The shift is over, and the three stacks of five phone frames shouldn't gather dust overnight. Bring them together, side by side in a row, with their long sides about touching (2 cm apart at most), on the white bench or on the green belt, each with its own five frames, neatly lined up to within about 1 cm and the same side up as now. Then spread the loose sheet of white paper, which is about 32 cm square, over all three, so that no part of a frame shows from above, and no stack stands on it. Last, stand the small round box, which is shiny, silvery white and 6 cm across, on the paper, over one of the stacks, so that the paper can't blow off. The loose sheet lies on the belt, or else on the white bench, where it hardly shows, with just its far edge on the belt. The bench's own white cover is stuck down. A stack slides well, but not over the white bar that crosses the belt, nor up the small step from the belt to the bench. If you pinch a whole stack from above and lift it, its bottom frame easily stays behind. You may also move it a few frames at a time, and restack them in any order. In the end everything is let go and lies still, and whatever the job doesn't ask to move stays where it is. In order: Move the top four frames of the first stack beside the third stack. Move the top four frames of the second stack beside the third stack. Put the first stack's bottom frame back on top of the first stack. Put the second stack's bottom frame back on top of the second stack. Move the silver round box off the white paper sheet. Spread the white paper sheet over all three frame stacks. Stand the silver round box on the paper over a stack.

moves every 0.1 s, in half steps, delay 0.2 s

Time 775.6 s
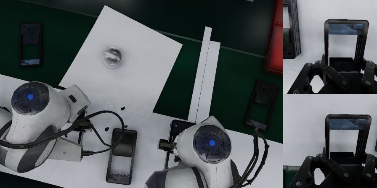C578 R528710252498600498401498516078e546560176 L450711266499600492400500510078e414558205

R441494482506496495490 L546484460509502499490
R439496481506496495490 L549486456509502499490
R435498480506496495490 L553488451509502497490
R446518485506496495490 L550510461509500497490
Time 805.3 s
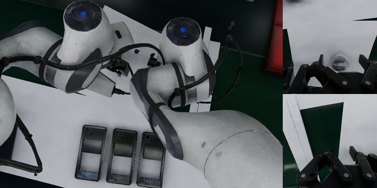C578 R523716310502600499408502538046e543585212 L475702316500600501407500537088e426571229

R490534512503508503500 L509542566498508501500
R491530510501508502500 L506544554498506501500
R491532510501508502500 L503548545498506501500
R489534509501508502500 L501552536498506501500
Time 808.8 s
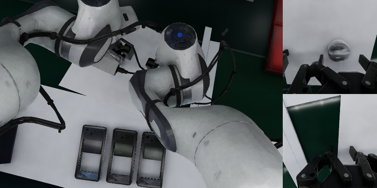C578 R521722311500600500409500541046e541590216 L477710330499600500409499542088e430582241

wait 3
L504512501
L506524502
L506532502
L505540504
L507548504
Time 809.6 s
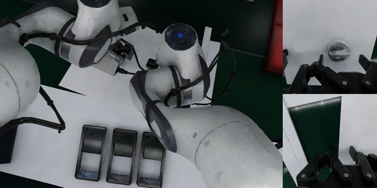C578 R521722311500600500409501541046e541590216 L477711329499600500409499542088e430583241

L506552506
L508552509
L508552509
L507540511
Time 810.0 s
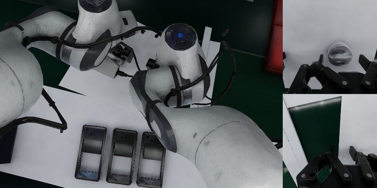C578 R521722311500600500409501541046e541590216 L476716329499600500409500542088e430584242

L507530511
L507520511
L509514513
L509514513500500500460
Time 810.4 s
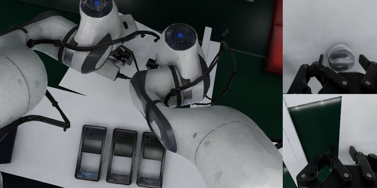C578 R521722311500600500409500541046e541590216 L476719328500600500409500542088e431586243

L509514513500500500460
L509514513500500500460
L507512512500500500460
L507510511500500500460
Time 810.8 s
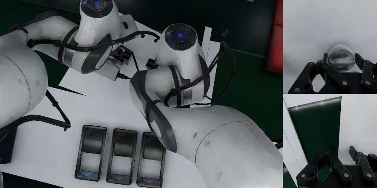C578 R521722311500600500409500541046e541590216 L477719329500600500409500542062e431586243

L505510506500500500460
L502510501498500501460
L501510498
L501510498
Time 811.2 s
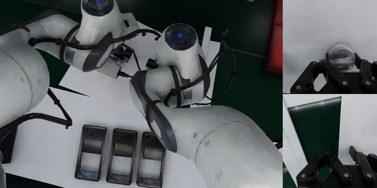C578 R521722311500600500409500541046e541590216 L477720330500600501409500542062e431587244

L499510496
L499510496
L491478495
L483446495
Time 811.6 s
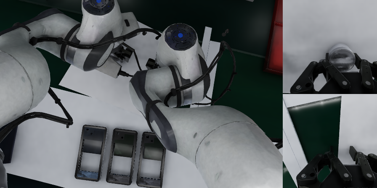C578 R521722311500600500409500541046e541590216 L478720331500600500409500542062e432587244

L452442494
L423442493
L399446488
L385456479
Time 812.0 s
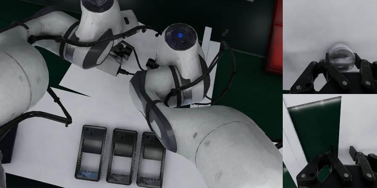C578 R521722311500600500409500541046e541590216 L475717333500600501409500541062e430586244

L380464469
L383468464
L415468463
L419470465
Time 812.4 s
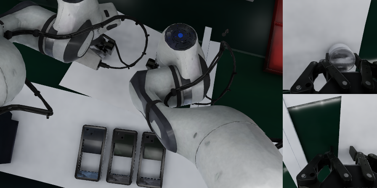C578 R521722311500600500409500541046e541590216 L460715335499600500409499541062e425583244

L416470466
L403470468
L420470469
L416470468
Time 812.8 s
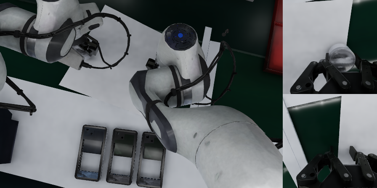C578 R521722311500600500409500541045e541590216 L449715334498600499409498542062e420581243

L414470467
L406470467
L426470467
L422472468
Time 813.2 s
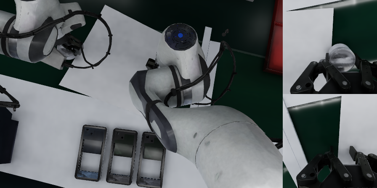C578 R521722311500600500409500541045e541590216 L436715335497600499409498542062e416579243

L425472466
L422474468
L435474467502500494490
L452486466502500494490
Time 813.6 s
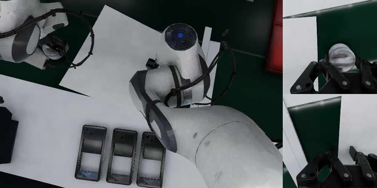C578 R521722311500600500409500541045e541590216 L425715335497600499409498542062e412578242

L471498466502500494490
L481504467500500494490
L486508471500500494490
L489504476500500494490
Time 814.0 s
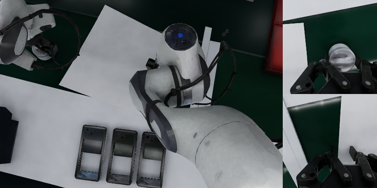C578 R521722311500600500409500541045e541590216 L418717334497600500409497542062e410578243

L490506478500500494490
L494508479500500494490
L496506480502500494490
L497506482502500494490
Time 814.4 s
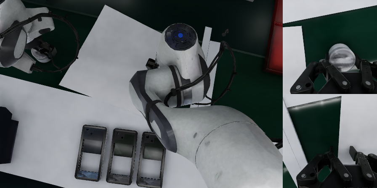C578 R521722311500600500409500541045e541590216 L417719333497600499409497542062e410579243

L498508480500500494490
L496510480500500494490
L496510480500500494490
L496510480500500494490
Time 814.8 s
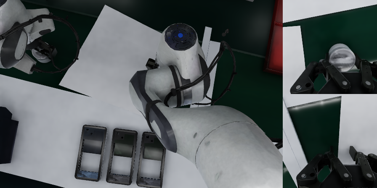C578 R521722311500600500409500541045e541590216 L417720333497600500410497543062e410579244

L496510478500500494490
L496510478500500494490
L496510478
L496510478
L496510478
L496510478
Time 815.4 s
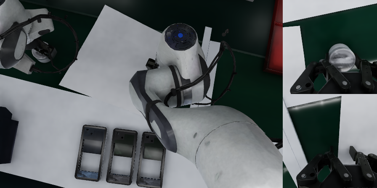C578 R521722311500600500409500541045e541590216 L417720333498600500410498543062e410579244

L496510478
L496510478
L496510478
L496510478
L496510478
L498506487
L499502496
L499502496499498496526
L499502496499498496526
L499502496499498496526
L499500496499498496519
L501494498499498496507
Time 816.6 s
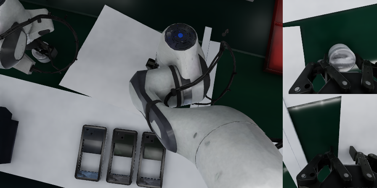C578 R521722311500600500409500541045e541590216 L417721333498600500410498543081e410579244

L500490500
L498488499
L498488499
L500488500
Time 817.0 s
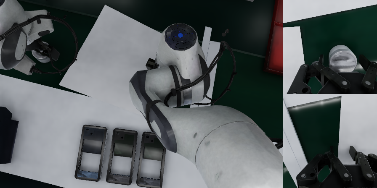C578 R521722311500600500409500541045e541590216 L417721333500600500409500542088e410580244

L501490498
L501490496
L500492494
L500466494
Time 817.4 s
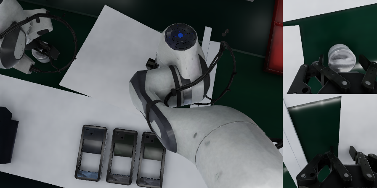C578 R521722311500600500409500541045e541590216 L417721334500600500409500542088e409580244

L500442492
L530424499498502501494
L557416505498502501494
L584440513499504502480
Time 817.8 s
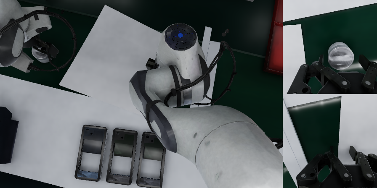C578 R521722311500600500409500541045e541590216 L418715334500600500409500542088e410578242

L601468518499502502485
L604496523499500502486
L574512518
L570518526497498503484
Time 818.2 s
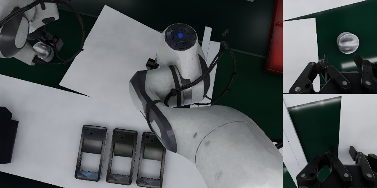C578 R521722311500600500409500541045e541590216 L430705336501600501411501546067e412575238

L572524531497496503484
L584524538497498503486
L569526534
L565542533498498506494
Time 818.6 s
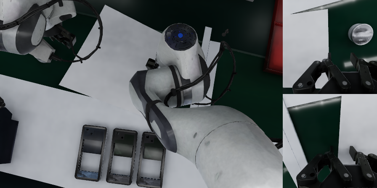C578 R521722311500600500409500541045e541590216 L441704338502600500412501547051e416576239

L556556530498496506494
L540554525498496506494
L525562520498496506500
L513562519500496506500
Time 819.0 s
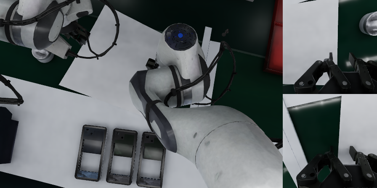C578 R521722311500600500409500541045e541590216 L450708340502600500412502547045e419580243

L505560516500496506500
L505556516503496505500
L505552518503496505500
L505544518505496506500
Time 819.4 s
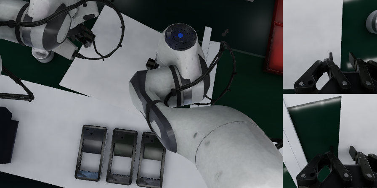C578 R521722311500600500409500541045e541590216 L451713340502600498412502548045e421584246

L505540518505496506500
L505540518505496506500
L505540516503496505500
L505542516503496505500
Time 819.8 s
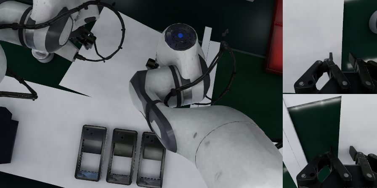C578 R521722311500600500409500541045e541590216 L451717340502600498412502547045e421585247

L505538516505496506500
L505532516505496506500
L505528516505496506500
L505524516503496505500
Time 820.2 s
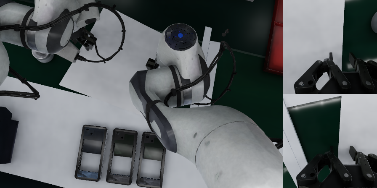C578 R521722311500600500409500541045e541590216 L451719340502600498412502547045e421586248

L505524516503496505500
L506524514503496505500
L504522514503498505500
L503518509
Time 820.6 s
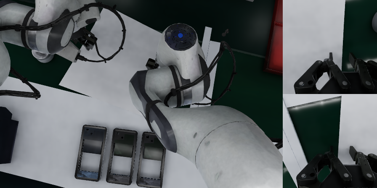C578 R521722311500600500409500541045e541590216 L451720341501600498411502546045e422588249

L502510507
hold
L498494501
L496492499
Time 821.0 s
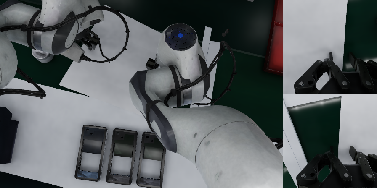C578 R521722311500600500409500541045e541590216 L452723342500600499411500546045e422590250

L495494496
L495494494
L495496494
L495496494
